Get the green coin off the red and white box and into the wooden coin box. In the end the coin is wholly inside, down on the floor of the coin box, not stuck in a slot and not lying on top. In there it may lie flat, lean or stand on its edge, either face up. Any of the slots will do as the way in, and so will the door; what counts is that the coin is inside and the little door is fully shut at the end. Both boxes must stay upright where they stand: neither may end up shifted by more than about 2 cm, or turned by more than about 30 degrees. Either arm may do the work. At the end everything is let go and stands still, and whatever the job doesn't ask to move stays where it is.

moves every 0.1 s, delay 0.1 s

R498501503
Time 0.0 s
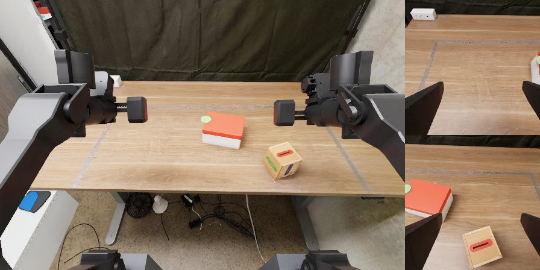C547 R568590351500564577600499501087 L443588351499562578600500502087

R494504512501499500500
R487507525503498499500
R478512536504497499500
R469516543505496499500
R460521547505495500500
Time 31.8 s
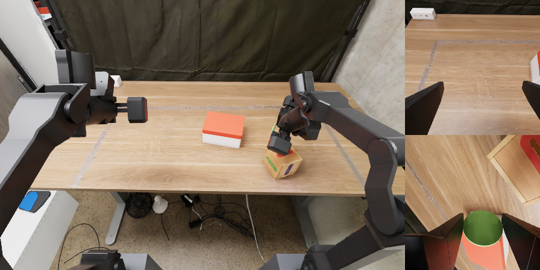C547 R565622363493586551452542423039 L443588351499563578600500502087

R505498492497510508500
R506499491496512509500
R505498493497510507500
R505498492497511507500
R505499491497513508500
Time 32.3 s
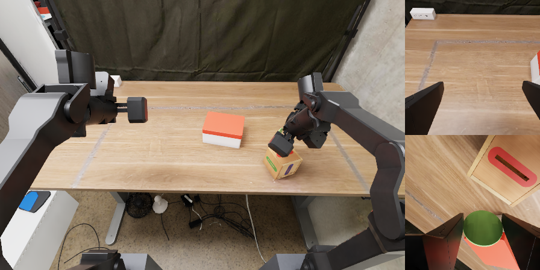C547 R567623358492588546436530430039 L443588351499563578600500502087

R504499492497511507500
R503499493498509506500
R503499492498510506500
R504500492497511507500
R504501493497510507500
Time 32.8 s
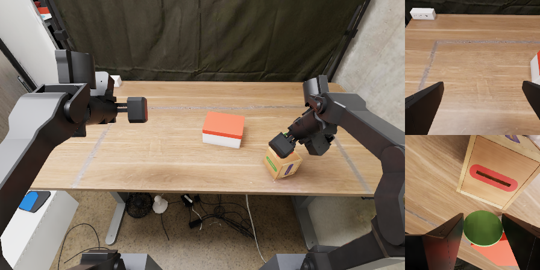C547 R569624354490590542419517444039 L443588351499563578600500502087

R503500494498509505500
R503500494498508504500
R502500495498507504500
R501498497499505503500
R502499497500505503500
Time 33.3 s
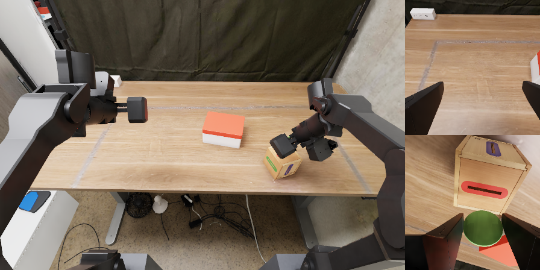C547 R571625351489592538412509453039 L443588351499563578600500502087

R502499498500505503500
R501501497499505503500
R501500498500504502500
R501500497500504503500
R501499498500504503500
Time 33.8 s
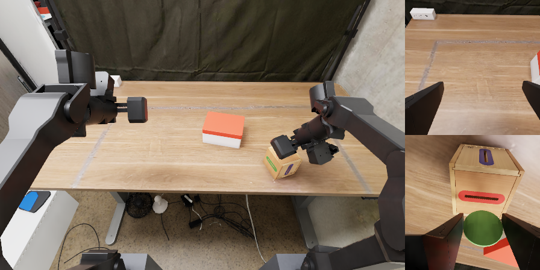C547 R571626349488592537408504460039 L443588351499563578600500502087

R501498499500504502500
R500498500500503501500
R501500499500503501500
R501501499500503501500
R500502498500503502500
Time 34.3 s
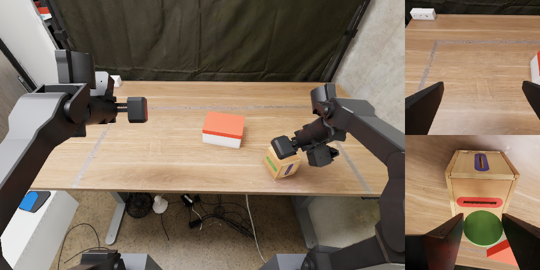C547 R572627347487593535406500466039 L443588351499563578600500502087

R500501499501503502500
R501500500
R500498501
R500497501
R500497501
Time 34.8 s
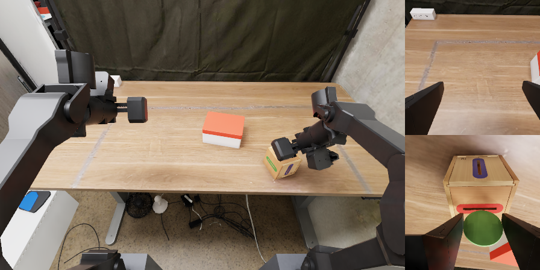C547 R572628346487593536405499469039 L443588351499563578600500502087

R500497502
R500497502
R499497501
R500497501
R500497502
R500497502
R501496502
R500496502
R500497502
R499497502
R499497501
R500497501
R500497502
R500497502
R500497502
R500498502
R499497501
R500498501
R500498501
R500497502
R500497501
R501497502
R500498504
R500499505
R500500506501499500500
R501499505
R501499503
R500499502
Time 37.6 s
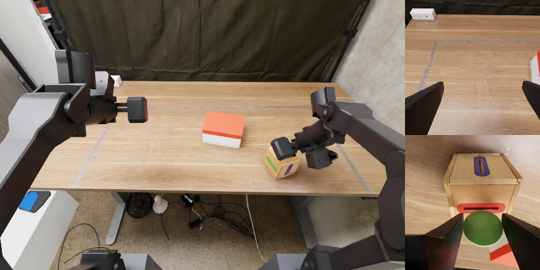C547 R572629347487593535405498468039 L443588351499563578600500501087

R500501502
R499502502
R499501502
R500502501
R501501502
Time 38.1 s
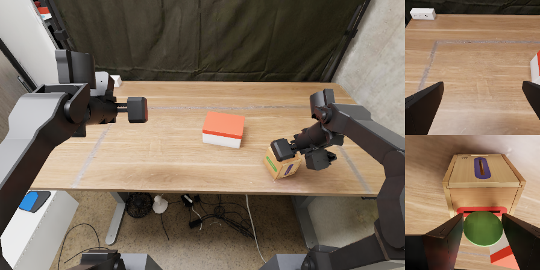C547 R572631347487593535405498468039 L443588351499563578600500501087

R501501502
R500500502
R500501502
hold
R500499502
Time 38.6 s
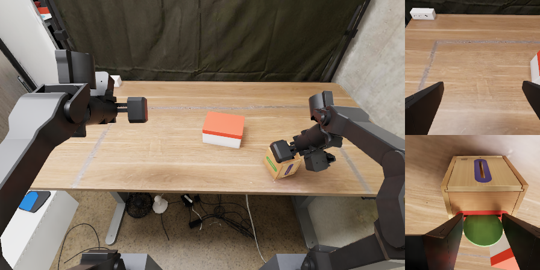C547 R572633347487593535405498468039 L443588351499563578600500501087

R500497502
R500497501
R500497501
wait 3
R500498501
hold
hold
R500499501500500500514
R500500501500500500514
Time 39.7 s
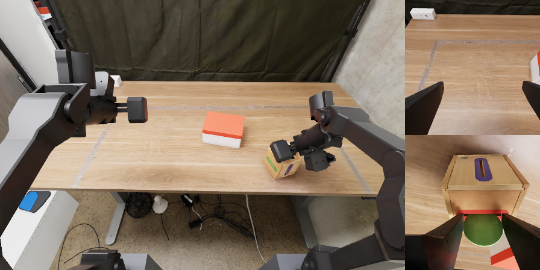C547 R572632348487592536405499468043 L443588351499563578600500502087

R500500501500499500510
hold
hold
hold
hold
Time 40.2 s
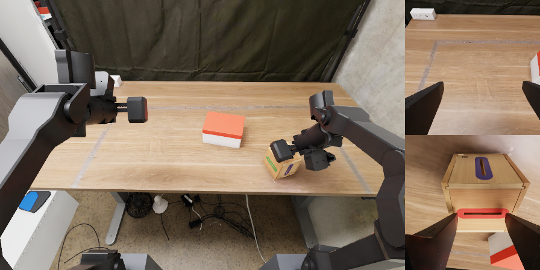C547 R572632348486592536405499467052 L443588351499563578600500502087

R500492499500500500508
R500484498500500500508
R501469495500500500512
R502460492500500500506
R503461491501500500506
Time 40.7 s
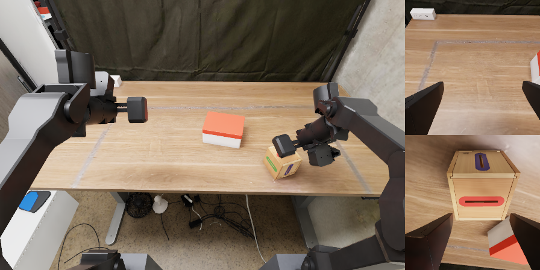C547 R572624347486593535405499468066 L443588351499563578600500502087

R502470491
R502483496
R501494498
hold
hold
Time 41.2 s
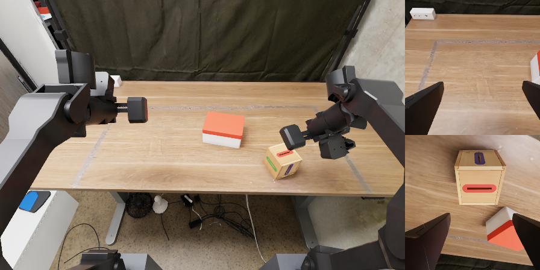C547 R573614344486592536405499467069 L443588351499563578600500501087

hold
hold
hold
hold
hold
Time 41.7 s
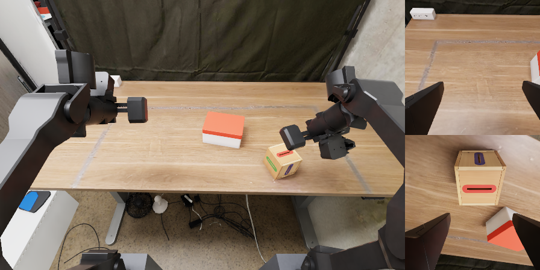C547 R573614344486592536405499467069 L443588351499563578600500501087

hold
hold
hold
hold
hold
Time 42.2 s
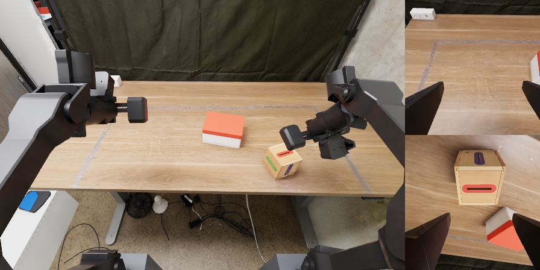C547 R573614344486592536405499467069 L443588351499563578600500501087

hold
hold
hold
hold
hold
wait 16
done
